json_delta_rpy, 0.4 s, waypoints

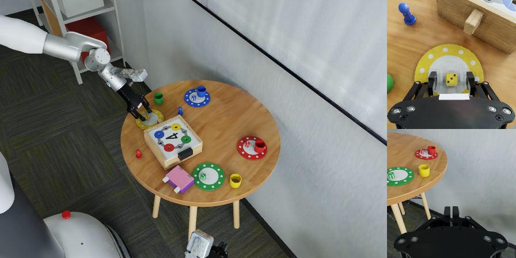R 454 -400 114, 85 35 -39, 43 -89 13, 3. L 511 196 31, 38 -52 -76, -81 -59 0, 41. Camera 223 -614 911, 35 56 -75, 86 -51 2

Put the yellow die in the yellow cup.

{"right": {"position": {"x": 0.0, "y": 0.1, "z": 0.0}, "rotation": {"roll": 0.1, "pitch": 0.0, "yaw": 0.0}}, "left": {"position": {"x": 2.1, "y": -2.4, "z": -7.3}, "rotation": {"roll": 0.2, "pitch": 0.3, "yaw": 0.3}, "grip": 0.13}}
